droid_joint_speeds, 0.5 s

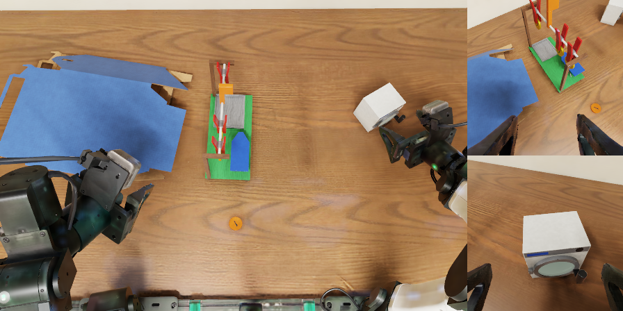R joints -29 96 40 18 -49 -29, 390 -329 101, 81 40 -42, 43 -90 -5, 92. L joints 8 44 60 -62 32 30, 214 194 277, 66 -42 -62, -55 -83 -2, 50. Camera 53 36 883, 32 0 -95, 0 -100 0

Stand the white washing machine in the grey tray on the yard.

[-0.03, 0.08, 0.14, -0.18, -0.09, -0.15, 0.00, -0.01, 0.01, 0.00, 0.00, 0.01, 0.01, 0.47]
